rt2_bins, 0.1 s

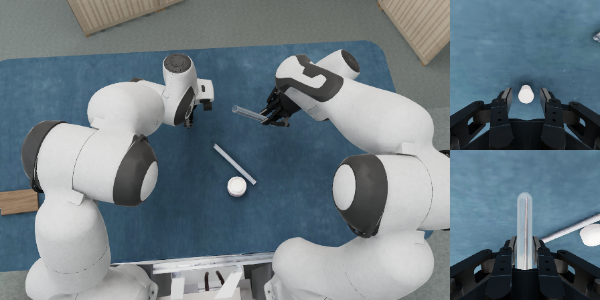R 497 -171 124, -6 53 -85, -99 -11 0, 21. L 536 77 34, 0 0 -100, -99 -11 0, 39. Camera 15 -27 1162, 34 -1 -94, -1 -100 1

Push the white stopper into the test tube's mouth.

0 128 128 128 128 128 128 255 128 128 128 128 128 128 151
